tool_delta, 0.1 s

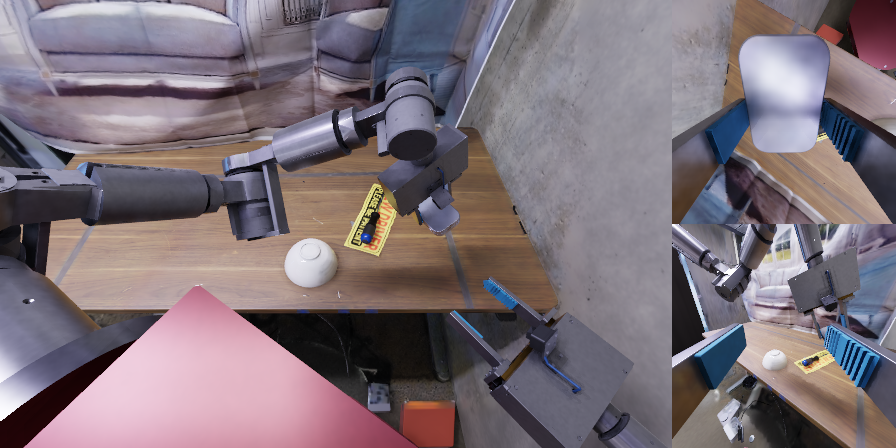R 196 420 192, -62 0 79, 79 0 62, 74. L 190 477 424, 35 92 18, -80 39 -46, 62. Base. Head 34 52. Camera 735, 0 78 62, 100 0 0

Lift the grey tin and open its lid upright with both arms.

R500500500500500500501 L513493493502500504493
